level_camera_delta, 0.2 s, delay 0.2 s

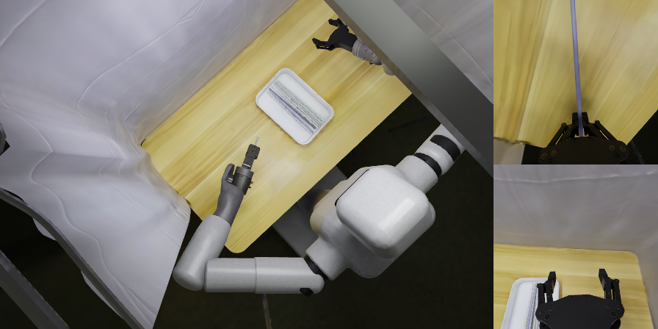R 249 1125 470, -61 58 54, 65 -2 76, 72. L -18 1371 -5, -1 100 0, 93 1 -37, 7. Camera 1457, 0 100 4, 100 0 0

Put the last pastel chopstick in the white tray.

R500500500500500500500 L517499515503491496493
